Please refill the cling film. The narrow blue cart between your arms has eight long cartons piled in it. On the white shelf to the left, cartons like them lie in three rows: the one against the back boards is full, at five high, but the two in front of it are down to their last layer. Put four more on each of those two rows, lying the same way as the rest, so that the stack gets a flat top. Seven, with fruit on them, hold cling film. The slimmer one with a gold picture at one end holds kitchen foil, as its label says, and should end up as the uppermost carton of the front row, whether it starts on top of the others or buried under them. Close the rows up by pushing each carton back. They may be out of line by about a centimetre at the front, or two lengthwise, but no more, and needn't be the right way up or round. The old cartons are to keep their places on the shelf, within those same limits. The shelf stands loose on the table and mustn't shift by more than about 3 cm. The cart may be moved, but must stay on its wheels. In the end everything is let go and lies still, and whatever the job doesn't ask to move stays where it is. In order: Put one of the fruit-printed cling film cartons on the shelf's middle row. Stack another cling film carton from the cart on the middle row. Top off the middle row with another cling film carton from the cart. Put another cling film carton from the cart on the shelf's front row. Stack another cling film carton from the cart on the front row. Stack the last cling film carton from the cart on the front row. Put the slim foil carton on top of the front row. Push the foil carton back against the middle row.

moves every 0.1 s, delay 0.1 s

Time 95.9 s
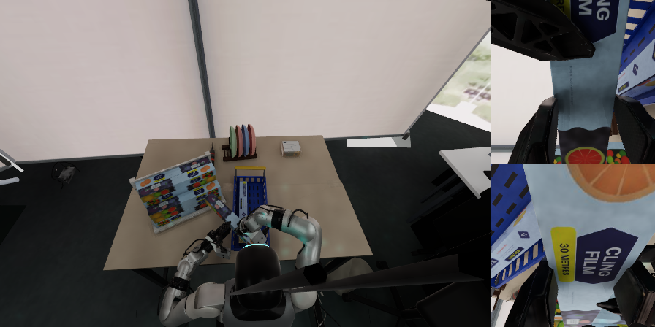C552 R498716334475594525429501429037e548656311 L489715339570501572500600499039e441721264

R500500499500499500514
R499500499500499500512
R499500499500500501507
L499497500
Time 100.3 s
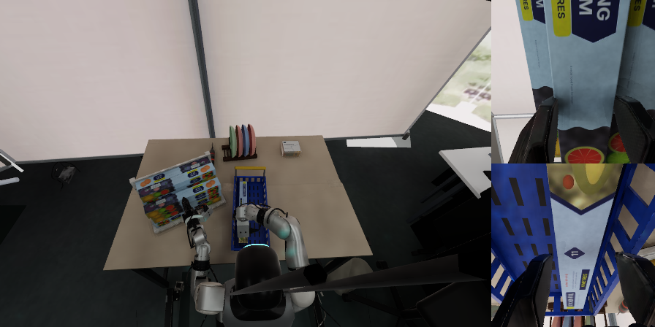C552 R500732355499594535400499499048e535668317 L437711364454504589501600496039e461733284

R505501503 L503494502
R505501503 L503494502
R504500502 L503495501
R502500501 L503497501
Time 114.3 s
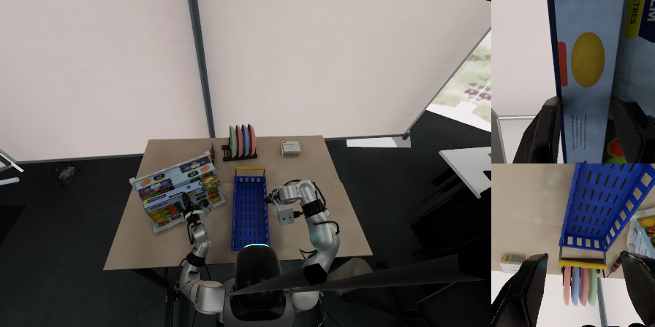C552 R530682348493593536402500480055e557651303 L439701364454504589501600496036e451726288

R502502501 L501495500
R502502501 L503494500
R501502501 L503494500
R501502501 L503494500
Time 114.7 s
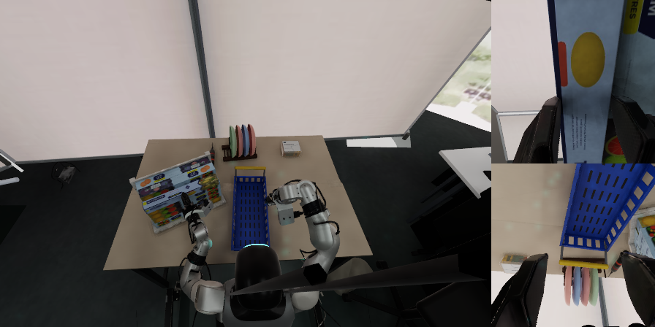C552 R531682348493593536402500481055e557651303 L439702365452504588501600496036e452726289

R501502501 L503494499
L502495499
L502496500
L502497500
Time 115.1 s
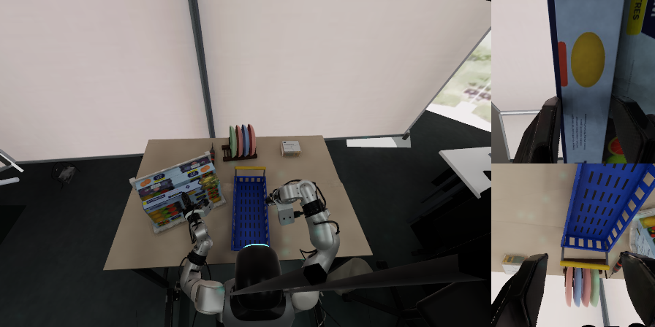C552 R531682348493593536402500481055e557651303 L439701365452503588500600497036e452726290

hold
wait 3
L499503501
L499506502
L499509502
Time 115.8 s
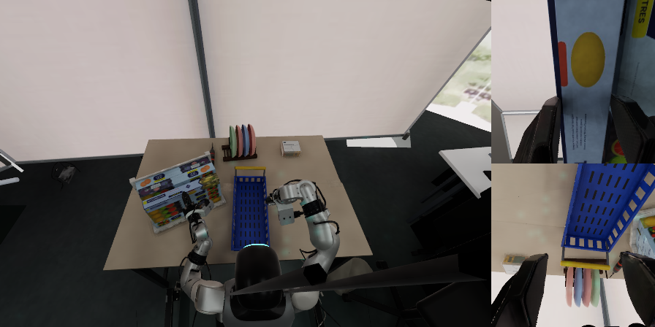C552 R531682348493593536402500482055e557651303 L439700365452501588499600498036e452726290

L499510502
L499507501
L499504501
L499504501
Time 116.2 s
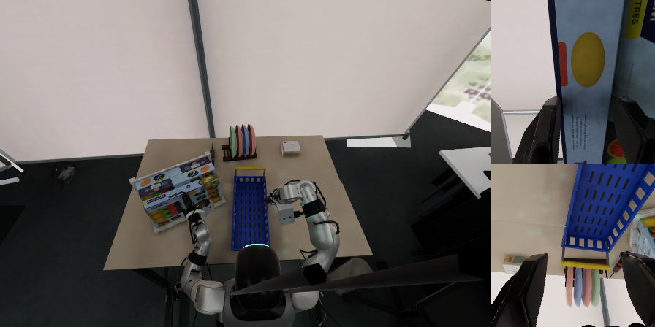C552 R531682348493593536402500482055e557651303 L439701365452501588499600499036e453726289

L499504501
L499504501
L500503500
hold
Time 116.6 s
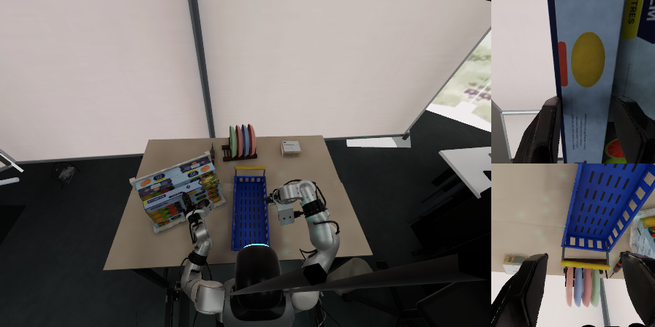C552 R531682348493593536402500482055e557651303 L439702365452501588499600498036e453726289

hold
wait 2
L500501500500500500528
L500500500500500500528
L500501500500500500518
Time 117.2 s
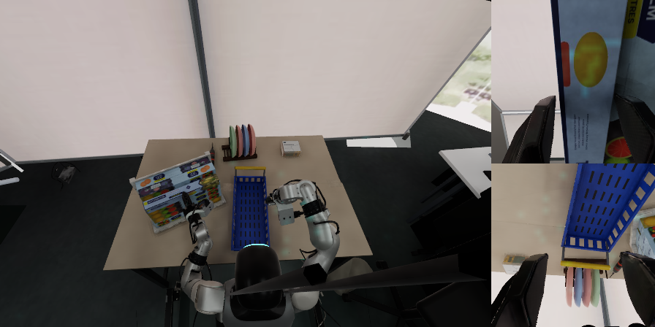C552 R531682348493593536402500482055e557651303 L439702365452501588499600498052e453726289

hold
hold
hold
hold
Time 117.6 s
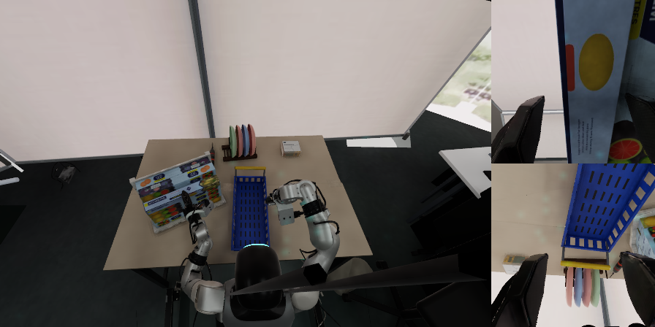C552 R531682348493593536402500482055e557651303 L439702365452501588499600498062e453727289

L503500494
L506500488
L507494485
L507489487
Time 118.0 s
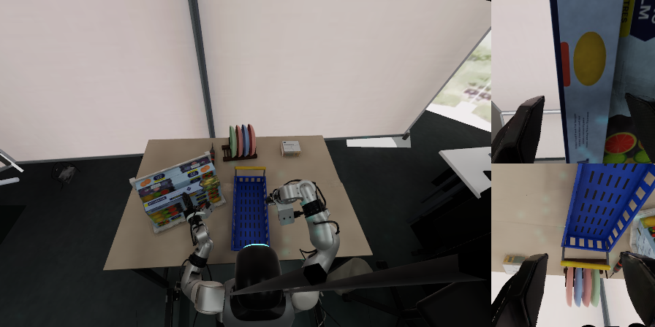C552 R531682348493593536402500482055e557651303 L440703363452502588499600497062e453727288

L503480494
L499474500
L495480508
L491491512
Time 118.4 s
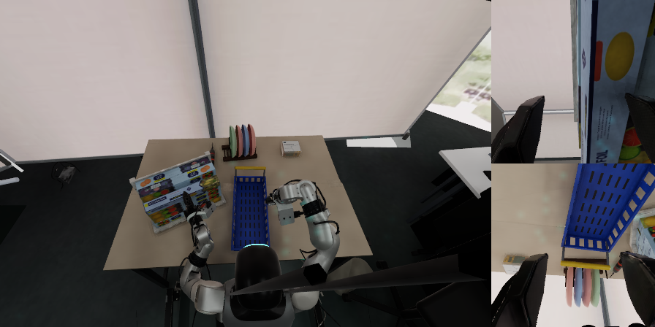C552 R531682348493593536402500482055e557651303 L442696362452501588499600498062e452725290

L489501518
L488502520
L491501513
L494501506
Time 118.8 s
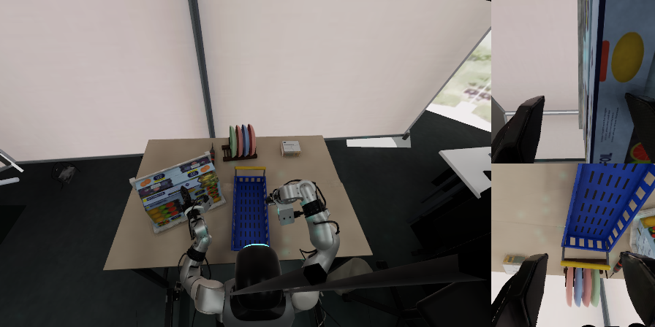C552 R531682348493593536402500482055e557651303 L439695367452501588499600498062e452724293

L502497492
L508495481
L511494474
L512495473
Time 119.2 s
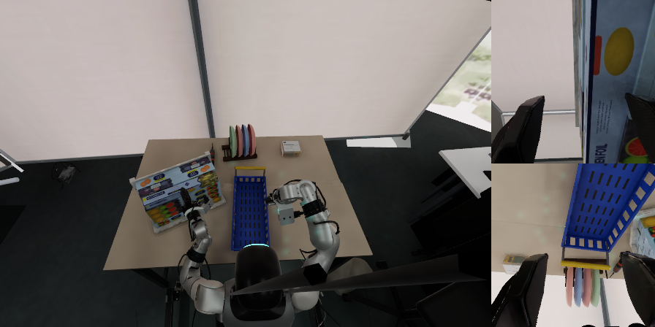C552 R531682348493593536402500482056e557651303 L440696364452503588499600497062e451724292

L512496474
L512496476e496501492
L510496479e496500494
L508497482
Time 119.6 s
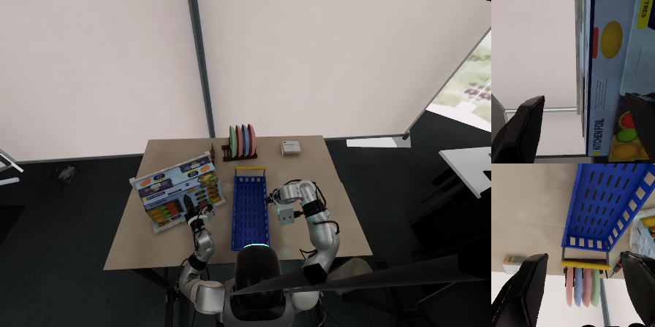C552 R531682348493593536402500482056e557651303 L444695356452502588499600497062e451726288

L507499486
L504499490
L503500492
L503500493
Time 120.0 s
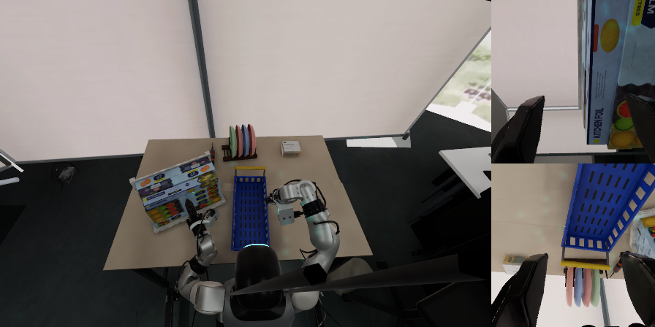C552 R531682348493593536402500482056e557651303 L447695351452501588499600498062e451726287

L504500492
L504500492
L504501492
L503501495
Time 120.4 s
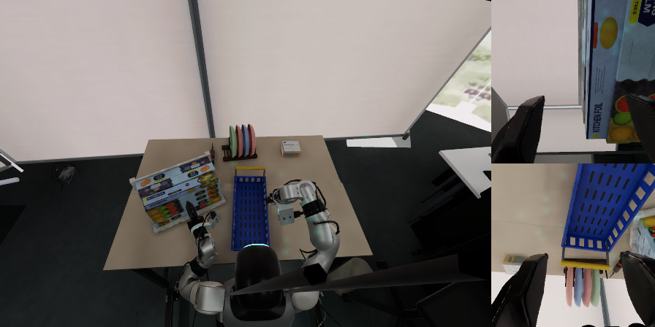C552 R531682348493593536402500482056e557651303 L448694349452501588499600498062e452727286

L501500497
L499497498
L499498499
L499499499e495497500
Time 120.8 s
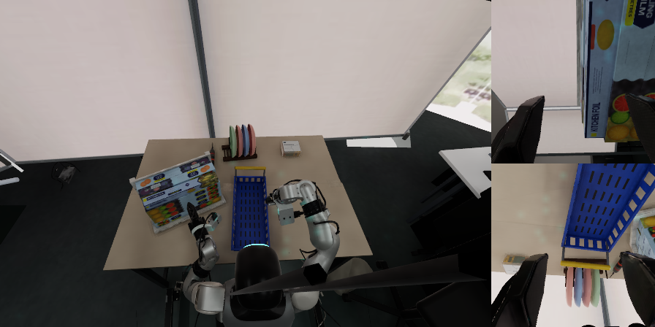C552 R531682348493593536402500482056e557651303 L449695348452502588500600498062e455729285

Le493496500
Le492495500
Le492495500
Le492495500
Le492495500
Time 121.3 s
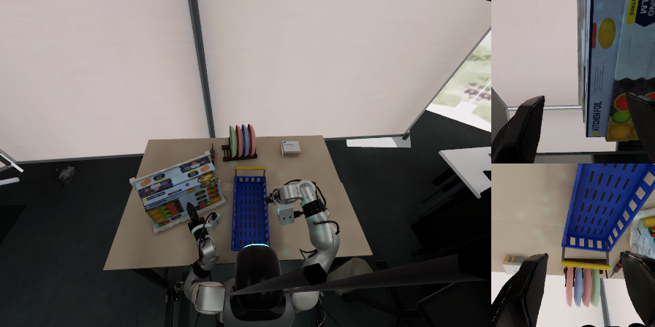C552 R531682348493593536402500482056e557651303 L449694348452501588499600498062e455730285

Le492495500
Le492495500
Le492495500
Le492495500
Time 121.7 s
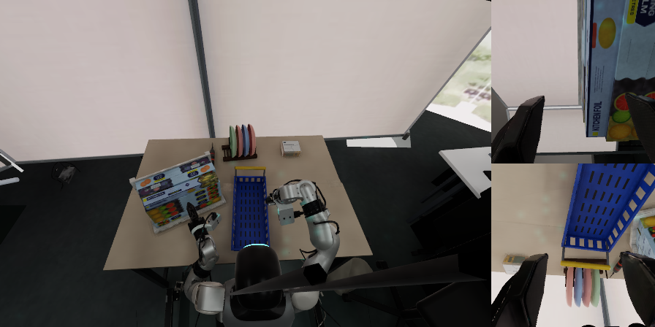C552 R531682348493593536402500482056e557651303 L449694348452501588499600498062e455730285

Le492495500
Le492495500
Le492495500
Le492495500
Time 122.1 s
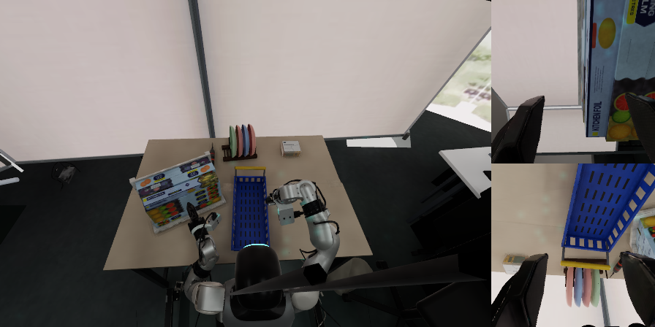C552 R531682348493593536402500482056e557651303 L449694348452501588499600498062e455730285

done
